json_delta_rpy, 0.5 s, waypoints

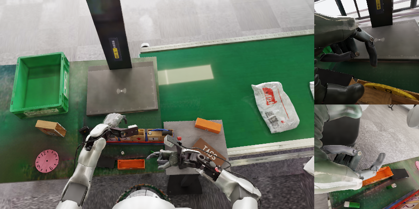R 288 -28 210, -64 73 25, 58 67 -45, 72, tips 23 100 125, 22 184 122, 2 108 56, -15 114 66, -36 110 60. L 489 133 176, 0 -31 -95, -96 26 -8, 29, tips 21 -113 122, 23 -152 126, 2 -109 60, -15 -115 69, -37 -114 64. Camera 73 -34 1300, 43 -1 -90, -3 -100 -1

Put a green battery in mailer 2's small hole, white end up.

{"right": {"position": {"x": 0.1, "y": 0.4, "z": 0.2}, "rotation": {"roll": 0.1, "pitch": 0.0, "yaw": 0.0}, "grip": 0.81, "thumb": {"thumb_x": 0.0, "thumb_y": 0.2, "thumb_z": -0.1}, "index": {"index_x": 0.0, "index_y": -0.3, "index_z": 0.1}}, "left": {"position": {"x": -23.0, "y": 8.3, "z": 0.4}, "rotation": {"roll": 7.1, "pitch": -3.3, "yaw": -10.8}, "grip": 0.44, "thumb": {"thumb_x": 0.1, "thumb_y": 1.8, "thumb_z": 1.3}, "index": {"index_x": 0.0, "index_y": -4.8, "index_z": 1.0}}}
